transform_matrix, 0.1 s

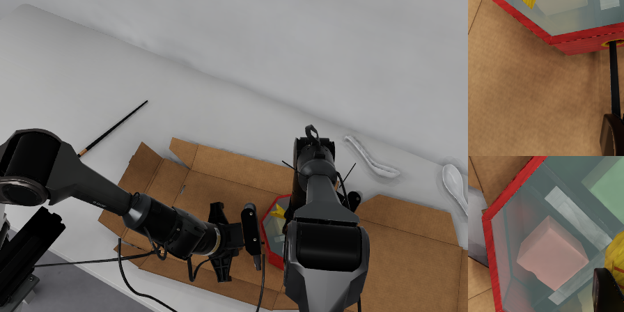R 339 -169 63, 1 -1 -100, -100 9 -1, 24. L 249 -68 37, 50 -18 -85, -78 -52 -35, 4. Camera -201 -297 984, 54 28 -79, 46 -89 0
right matrix: -0.088 -0.996 0.012 0.339 -0.996 0.088 -0.013 -0.169 0.012 -0.013 -1.000 0.063; gripper: 0.024
left matrix: 0.377 -0.778 0.502 0.249 -0.835 -0.520 -0.178 -0.068 0.400 -0.352 -0.846 0.037; gripper: 0.004

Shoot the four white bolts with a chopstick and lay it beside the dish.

right matrix: -0.087 -0.996 0.007 0.338 -0.996 0.087 -0.007 -0.168 0.006 -0.008 -1.000 0.063; gripper: 0.010
left matrix: 0.382 -0.774 0.505 0.235 -0.826 -0.532 -0.190 -0.051 0.415 -0.344 -0.842 0.040; gripper: 0.000
